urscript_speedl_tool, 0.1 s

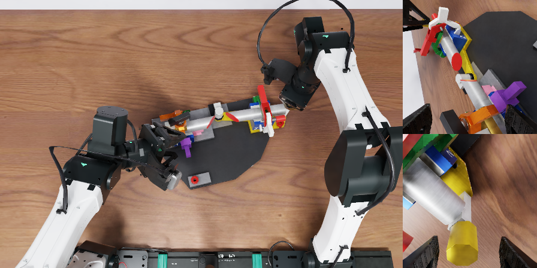R 243 800 368, 0 100 1, 56 -1 83, 49. L -54 736 223, 74 59 32, -35 75 -56, 59. Camera 908, 0 95 32, 100 0 0

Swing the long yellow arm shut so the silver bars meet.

speedl(in_tool([-0.001, -0.002, 0.005, 0.00, 0.00, 0.00]), a=5) # right
rq_move(120) # right
speedl(in_tool([0.000, 0.000, 0.000, 0.00, 0.00, 0.00]), a=5) # left
rq_move(95) # left
